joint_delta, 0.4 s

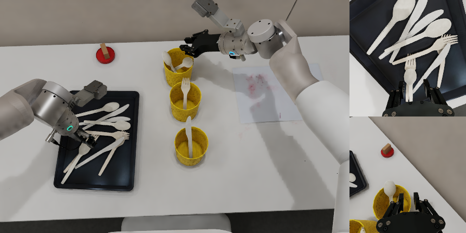R joints 76 21 -89 -44 64 16 38, 666 -55 142, 41 68 -60, 85 -53 -2, 22. L joints -103 48 128 -95 -127 58 27, 401 244 59, 0 0 -100, -47 -88 0, 42. Camera 149 -10 852, 38 -1 -93, -3 -100 0

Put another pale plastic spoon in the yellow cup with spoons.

R564406443611458613570499 L509500500504522497484501
